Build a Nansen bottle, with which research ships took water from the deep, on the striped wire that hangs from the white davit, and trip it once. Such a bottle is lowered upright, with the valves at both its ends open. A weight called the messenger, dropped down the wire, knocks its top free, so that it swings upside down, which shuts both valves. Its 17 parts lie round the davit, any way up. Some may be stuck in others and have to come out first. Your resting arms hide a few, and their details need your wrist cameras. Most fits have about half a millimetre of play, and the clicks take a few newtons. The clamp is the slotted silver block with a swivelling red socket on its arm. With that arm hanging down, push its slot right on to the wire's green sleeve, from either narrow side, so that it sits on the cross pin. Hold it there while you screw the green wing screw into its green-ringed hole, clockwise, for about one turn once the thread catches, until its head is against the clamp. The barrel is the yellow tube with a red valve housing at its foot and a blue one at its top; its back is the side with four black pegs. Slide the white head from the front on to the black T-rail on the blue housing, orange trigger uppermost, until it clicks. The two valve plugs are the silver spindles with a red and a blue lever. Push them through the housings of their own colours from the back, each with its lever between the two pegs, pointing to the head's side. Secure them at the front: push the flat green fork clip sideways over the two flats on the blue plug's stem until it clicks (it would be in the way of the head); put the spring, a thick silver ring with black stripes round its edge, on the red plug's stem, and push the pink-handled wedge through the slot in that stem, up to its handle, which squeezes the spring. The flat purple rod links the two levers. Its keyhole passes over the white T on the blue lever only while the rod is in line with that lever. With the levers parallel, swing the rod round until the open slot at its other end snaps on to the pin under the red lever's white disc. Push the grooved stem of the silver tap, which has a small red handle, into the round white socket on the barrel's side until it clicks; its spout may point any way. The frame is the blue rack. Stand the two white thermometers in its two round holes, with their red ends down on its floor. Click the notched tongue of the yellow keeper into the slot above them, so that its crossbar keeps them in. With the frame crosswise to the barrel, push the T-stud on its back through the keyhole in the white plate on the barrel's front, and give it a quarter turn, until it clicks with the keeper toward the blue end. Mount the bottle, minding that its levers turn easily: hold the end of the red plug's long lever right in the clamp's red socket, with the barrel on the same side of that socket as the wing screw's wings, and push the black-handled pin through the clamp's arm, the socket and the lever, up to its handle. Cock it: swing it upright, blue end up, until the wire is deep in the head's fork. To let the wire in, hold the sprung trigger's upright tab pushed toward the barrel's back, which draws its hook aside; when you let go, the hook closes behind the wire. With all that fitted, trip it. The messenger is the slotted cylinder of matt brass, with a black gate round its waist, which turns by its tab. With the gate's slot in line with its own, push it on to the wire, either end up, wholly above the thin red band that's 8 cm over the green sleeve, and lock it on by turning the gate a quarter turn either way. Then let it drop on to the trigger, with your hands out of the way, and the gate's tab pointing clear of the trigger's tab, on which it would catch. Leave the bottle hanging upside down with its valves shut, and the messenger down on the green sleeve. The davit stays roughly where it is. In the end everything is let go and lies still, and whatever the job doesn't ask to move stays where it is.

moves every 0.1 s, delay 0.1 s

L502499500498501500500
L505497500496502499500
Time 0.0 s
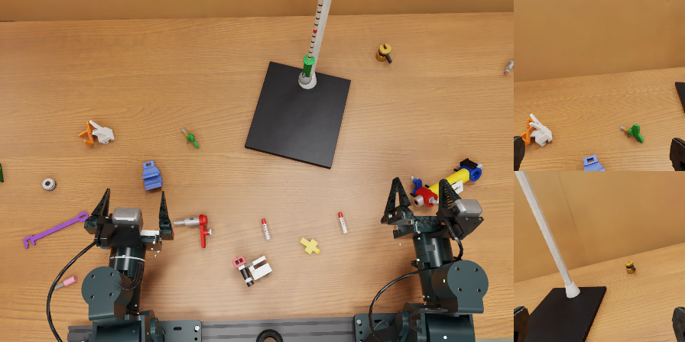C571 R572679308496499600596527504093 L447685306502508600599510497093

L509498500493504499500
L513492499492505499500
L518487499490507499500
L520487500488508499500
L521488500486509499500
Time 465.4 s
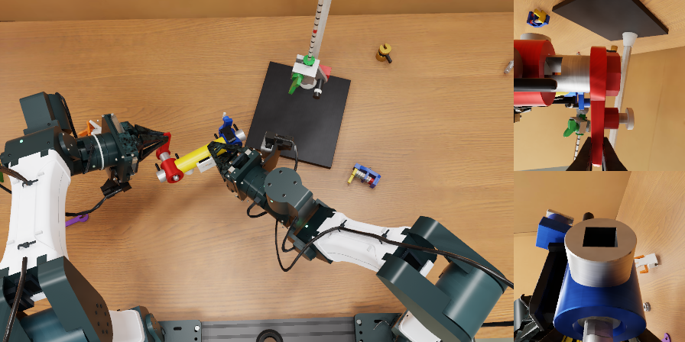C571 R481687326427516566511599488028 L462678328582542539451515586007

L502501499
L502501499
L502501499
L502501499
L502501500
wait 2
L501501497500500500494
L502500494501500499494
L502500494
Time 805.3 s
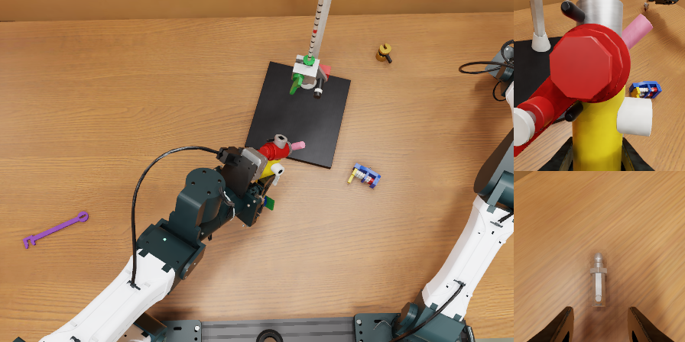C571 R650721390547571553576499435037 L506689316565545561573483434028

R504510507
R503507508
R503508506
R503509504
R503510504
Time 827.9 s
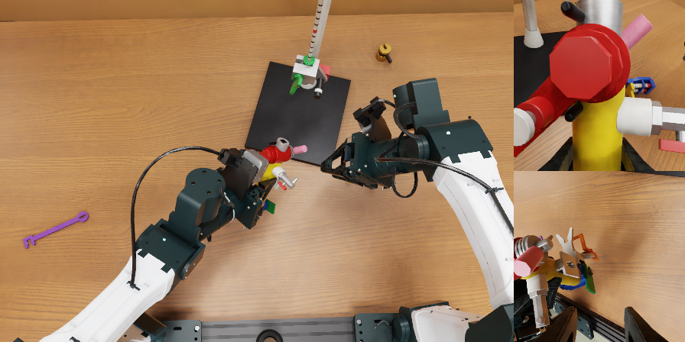C571 R534684314437577510576564489032 L507689314568546558571480433028

R520534492500508477540 L484480511493497493490
R523536493501510474537 L478472512489496490490
R527536493501512473519 L475464511487496486490
R530535493502513473509 L473457507486496483490
R532532493504514473500 L474454503485497481490
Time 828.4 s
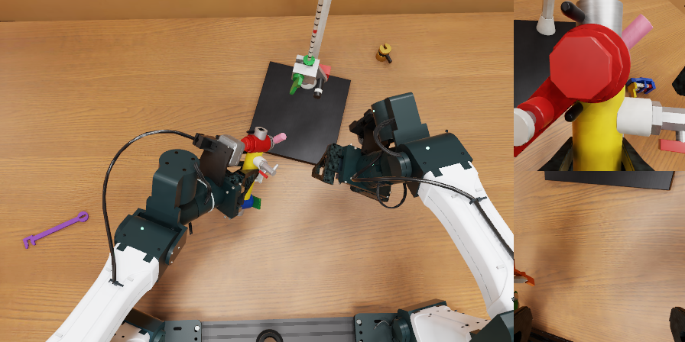C571 R538695313461590516589542484090 L496684318568550554573462443028

R533528494506515473500 L477453497485498479490
R535525495507515473500 L479454494485499478490
R536521497509516473500 L484458490485499477490
R537519497511516474500 L489461490485499476490
R537514498513517475500 L495474488483499477490
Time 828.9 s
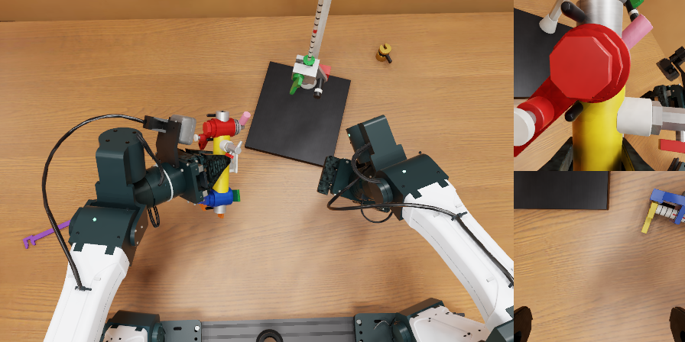C571 R544703313490595530595518476090 L487671316576543549564435459028

R538511497514517476500 L499484488481499477490
R538507498515517477500 L502488488479499477490
R538504498517517478500 L502490488478499477490
R537500498518517479500 L502492488477499478490
R537498497519517479500 L502496487475500479490
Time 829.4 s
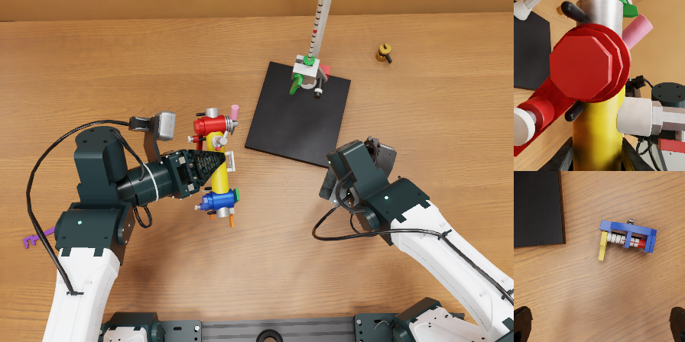C571 R551705314516587547593502463090 L487665314584531544545414475028

R533500497520516479500 L501498489477500482490
R529503496520516479500 L500499490479500484490
R522504496521515480500 L500500492483500488490
R517506496522514481500 L499501492486501490490
R511507496523512483500 L499502494490501493490
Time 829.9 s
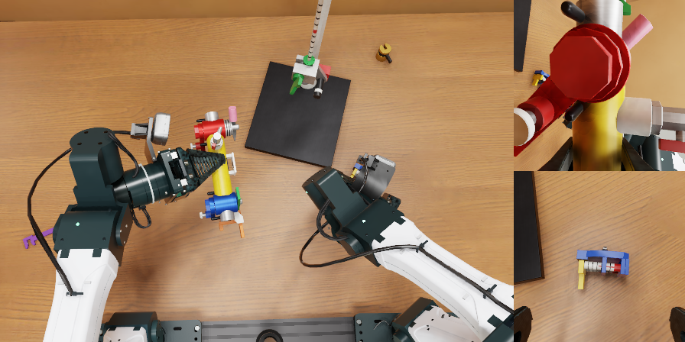C571 R553707314537568563588496452090 L488663311589525539530405493028

R509505496523510485500 L498502496493500495490
R511502496519508488500 L498504497495500497490
R514501498516507490500 L497504497496500498490
R514502499514505491500 L497505497496500498490
R514504498512504491500 L497504497496500498490
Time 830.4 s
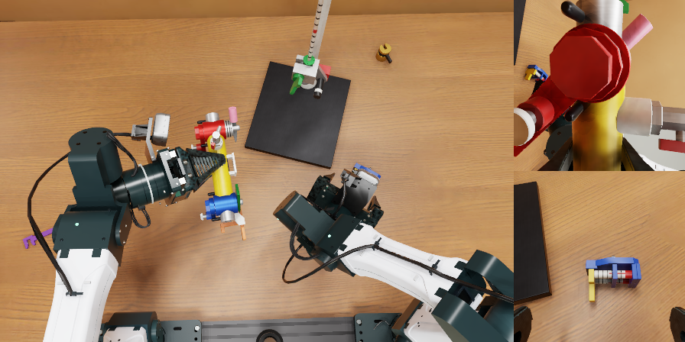C571 R549710315545551573585501447090 L488662311589524538528404495028

R518504497508503490500 L497504497496500498490
R520502499506504491500 L497503498496500498490
R522502499504503491500 L497503498496500498490
R522502499503503491500 L497503498496500498490
R523503498501503490500 L497502498496500498490
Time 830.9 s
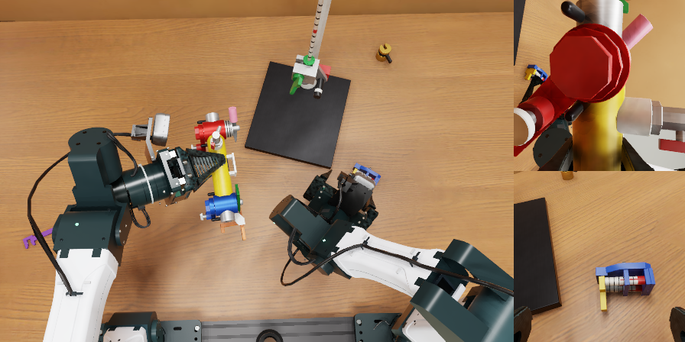C571 R549711317545545577584507447090 L488662311589524538527404495028

R522503496500503490500 L497502498496500498490
R522502495499503490500 L499502498497500498490
R521501494500503491500 L499502498
R520501494500503492500 L499502499497500499490
R520501494500503492500 L499502498
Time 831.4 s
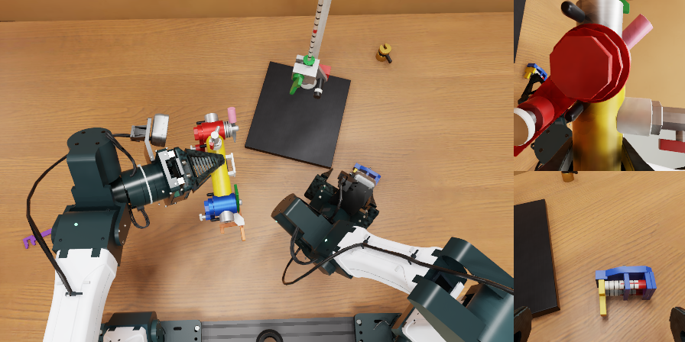C571 R549712317546544577585506447090 L488662311590524538527404497028

R520501494500504492500 L499502499
R520501494500504492500 L499502499
R520500495500504492500 L499502499
R520500495500504492500 L499502499
R520500494500504492500 L499502499
R520500494500504492500 L499502499
R519500495500503492500
R519500495500503492500
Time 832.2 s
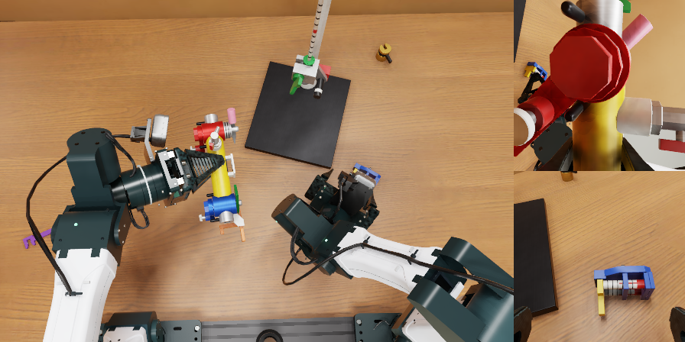C571 R549712317546544577585505447090 L488662311590524537526404498028

R519500495500504492500
R519500495501504493500
R519500495501504493500
R519500495501504493500
R519500495501504493500
R519500495501504493500
R519500495501504493500
R519500495501504493500
R516500495500503494500
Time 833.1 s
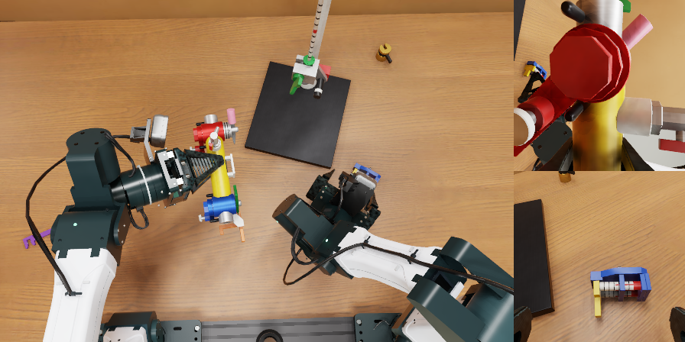C571 R552712317548542577584503446090 L488662310590523537526403498028

R510500497500502496500
R506500498500501497500
R505500498
R504501498
R504501498
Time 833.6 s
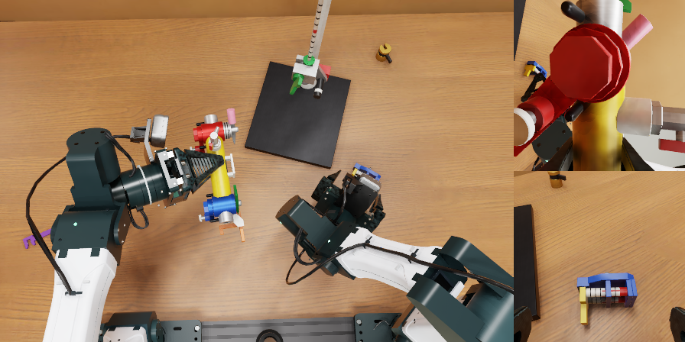C571 R553712316550540576583501445090 L488662310590523537526403498028

R504501498
R504503499
R504505499
R505509501499499499500
R506511502
R508512502497498497493
R507513502496498496493
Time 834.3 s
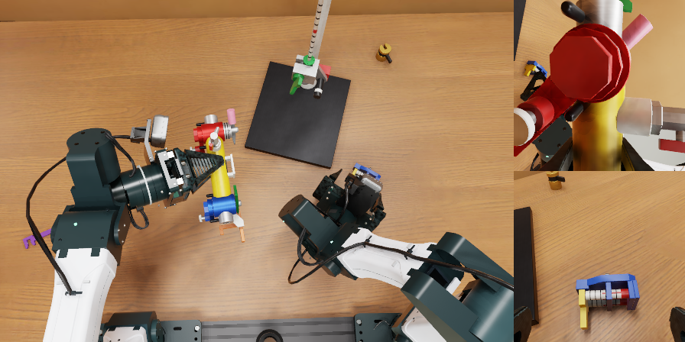C571 R555714318550539577583504444088 L488662310590524537526403498028

R506512502495497496500
R505511502495497497500
R505510502495497497500
R504510501495497498500
R503509501496497498500
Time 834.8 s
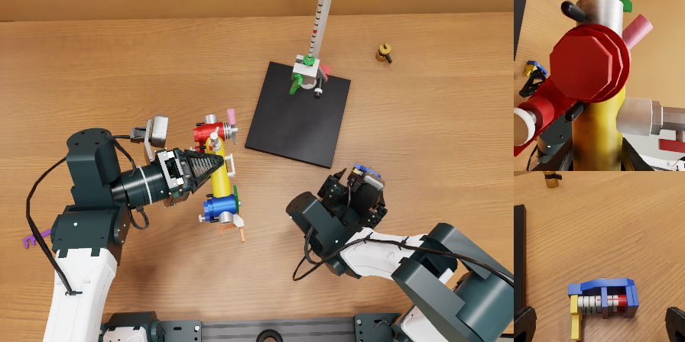C571 R557716319550539577583502445085 L488662310590524537526403498028

R503508502496498499500
R502507501496498498500
R501506500496498499500
R499505499497498500500
R499504499497498500500
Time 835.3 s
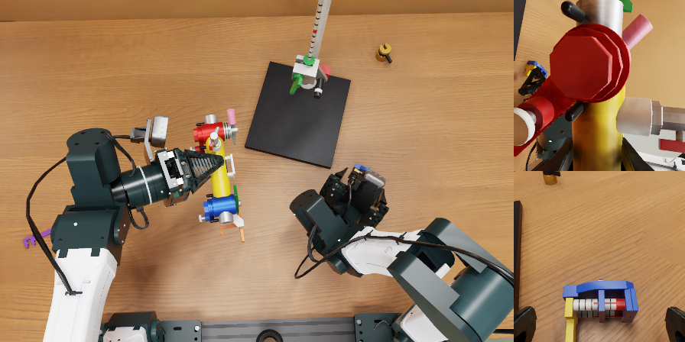C571 R558717320550539577584500445085 L488662310590524537526403498028

R499504499
R499504499
R499504498
R499504499
R499504499
R499504499
R499504499
R499504499
R500503499
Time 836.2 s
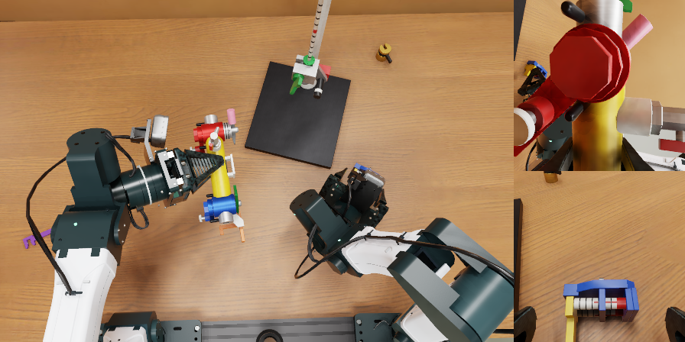C571 R557718320550540577584500446085 L488662310590524537526403498028

R500502499
hold
hold
hold
R501501502
R503502504
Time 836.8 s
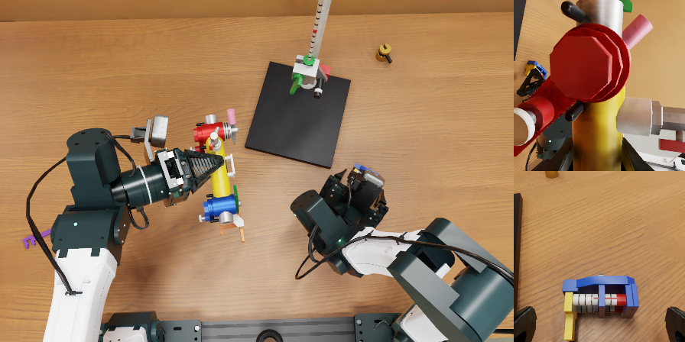C571 R557718320549541577585499447085 L488662310590524537526403498028

R506506508
R508508510
R507508507498499497500
R505507506497498496500
R504506505497498497500
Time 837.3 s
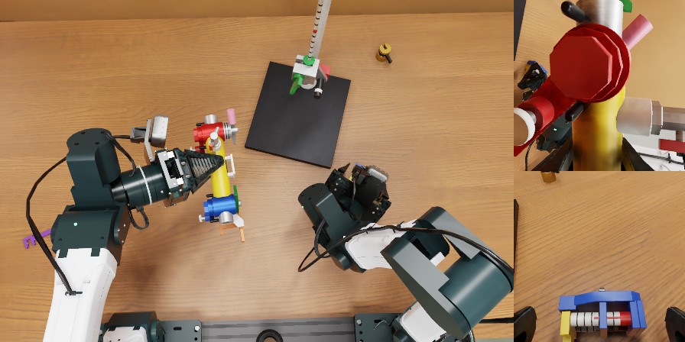C571 R560720324549540577584501446085 L488662310590524537526403498028

R505506506498498498500
R504505506
R503505503497499498500
R502505503498499498500
R502504506
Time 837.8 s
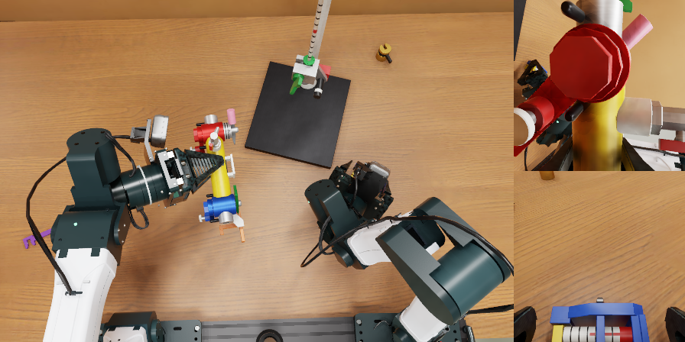C571 R561722326549540577584499446085 L488662310590524537526403498028

R502503505
R501502503
R499501502
hold
hold
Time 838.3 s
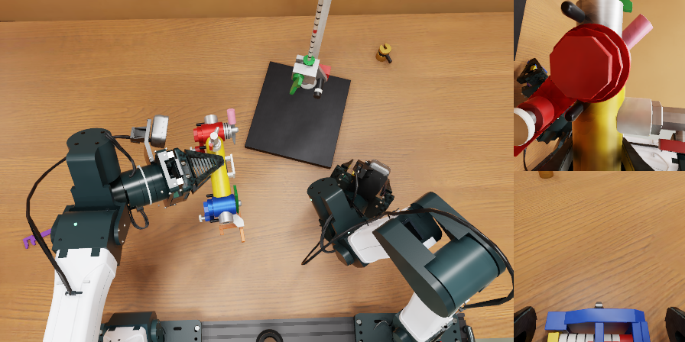C571 R562723327550540577585498447085 L488662310590524537526403498028

hold
hold
R499500501500500500460
R499500501500500500460
R499499501500500500460
R499499501500500500460
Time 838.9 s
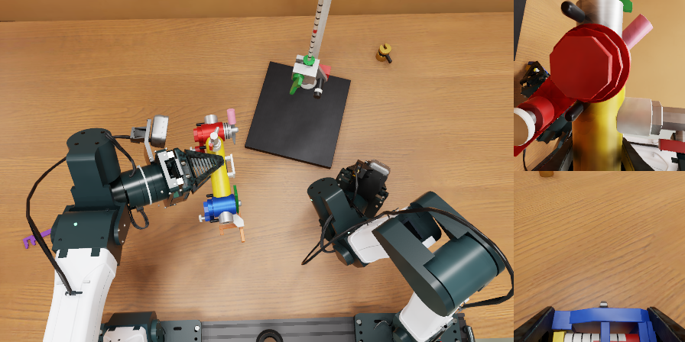C571 R562723327549540577585498447060 L488662310590524537526403498028

R499499501500500500460
R499499501500500500460
hold
hold
hold
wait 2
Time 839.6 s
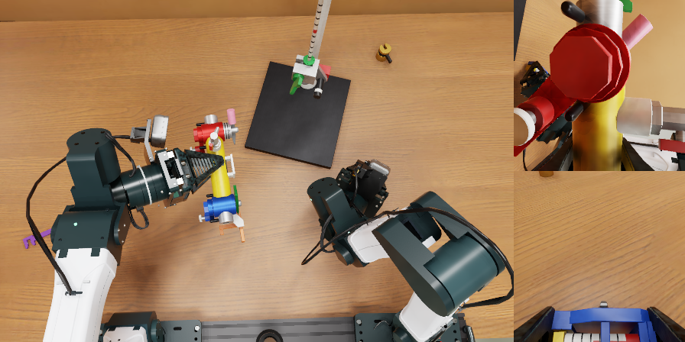C571 R562723327550540577585497447060 L488662310590524537526403498028

R497493504501500501490
R495486507503500502490
R494480508504499503490
R493475509505499504490
R493473508503497503490
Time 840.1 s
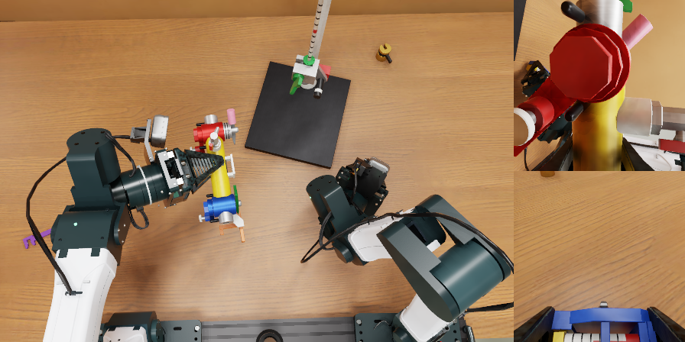C571 R561720328549541577585497447060 L488662310590524537526403498028

R493475507502496502490
R489477508500492501490
R486480509498489500490
R481482512497484499490
R476483514498480499490
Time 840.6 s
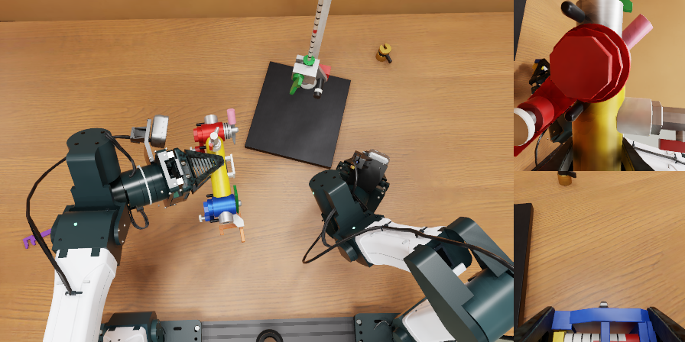C571 R558714329541544580590495457060 L488662310590524537526403498028

R473486513497477497490
R473489510496475495490
R473490507496474493490
R473489506497473493490
R473488504499472493490
